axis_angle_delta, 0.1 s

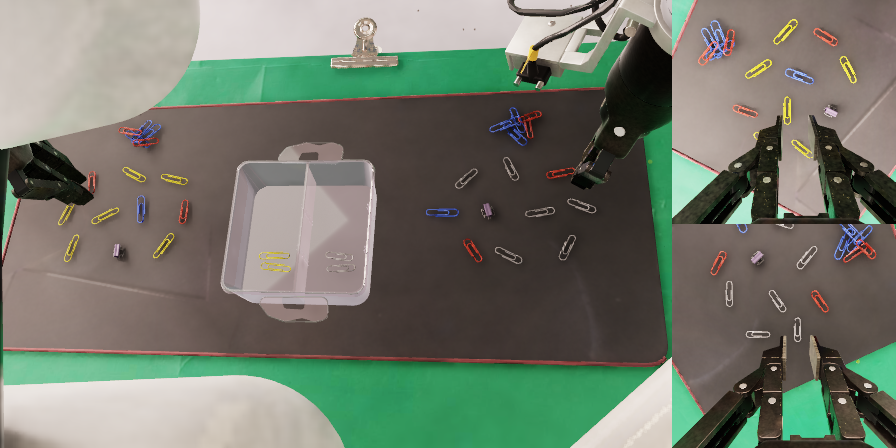R 423 -283 84, 8 22 -97, 90 -44 -3, 20. L 426 222 78, 7 -22 -97, -87 -48 5, 21. Camera 4 -205 865, 42 18 -89, 5 -98 -17

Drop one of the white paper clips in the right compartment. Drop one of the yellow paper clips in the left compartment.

right position: 0.0 -0.1 -1.9; rotation: -0.93 0.35 0.11 5.4; gripper: 2.0
left position: 0.1 -0.1 -1.9; rotation: 0.95 0.30 -0.08 5.6; gripper: 2.0
